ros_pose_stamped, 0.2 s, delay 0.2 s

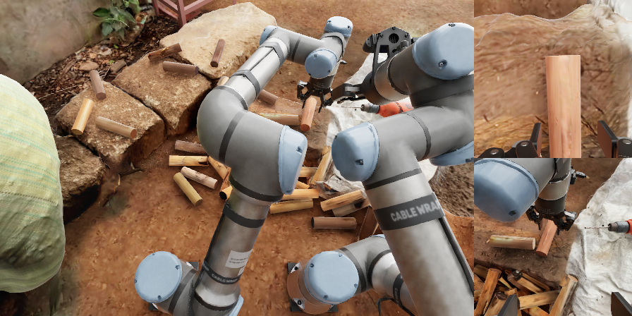R 377 -273 440, 50 -1 -87, 0 -100 1, 88. L 589 -255 162, -10 3 -99, -32 -95 0, 57. Camera -96 20 964, 50 0 -86, 0 -100 0
right_pose: {position: {x: 0.3768, y: -0.2729, z: 0.4403}, orientation: {x: 0.967, y: 0.000, z: 0.256, w: 0.004}}
right_gripper: {position: 0.0876}
left_pose: {position: {x: 0.5893, y: -0.2546, z: 0.1616}, orientation: {x: -0.985, y: 0.164, z: 0.054, w: 0.007}}
left_gripper: {position: 0.0572}

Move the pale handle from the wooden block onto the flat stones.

left_pose: {position: {x: 0.5889, y: -0.2521, z: 0.1472}, orientation: {x: -0.985, y: 0.164, z: 0.055, w: 0.007}}
left_gripper: {position: 0.0567}
